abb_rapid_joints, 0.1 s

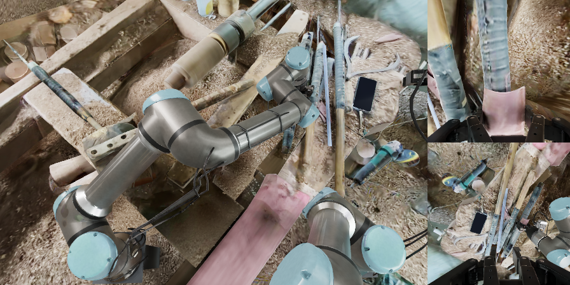R joints 44 -128 109 -94 -69 -41, 372 -444 448, 50 -1 -86, 2 100 0, 29. L joints 34 -29 49 -127 -89 -37, 625 -300 33, 18 -25 -95, 34 92 -17, 65. Camera -17 48 968, 42 1 -91, -2 -100 -2
T_ROB_R: MoveAbsJ [43.8,-127.5,109.5,-94.3,-69.4,-40.8], vmax, fine, tool0;
T_ROB_R: g_MoveTo 29.5;
T_ROB_L: MoveAbsJ [33.7,-28.9,48.6,-127.4,-89.1,-36.8], vmax, fine, tool0;
T_ROB_L: g_MoveTo 65.1;

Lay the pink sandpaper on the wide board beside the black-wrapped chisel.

T_ROB_L: MoveAbsJ [33.7,-30.3,48.0,-125.6,-89.1,-36.8], vmax, fine, tool0;
T_ROB_L: g_MoveTo 24.8;
